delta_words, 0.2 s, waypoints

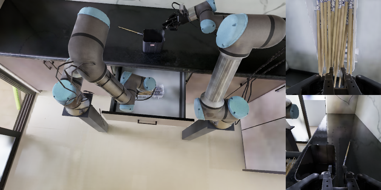R 160 900 846, -82 57 3, 3 0 100, 26. L -51 1152 498, -35 89 28, -13 25 -96, 20. Camera 1054, 2 93 36, 100 -2 0

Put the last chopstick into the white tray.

R right 5 up 10 near 1 tipaway 0 close 1 L right 6 up 16 near 5 tipaway 0 close 1
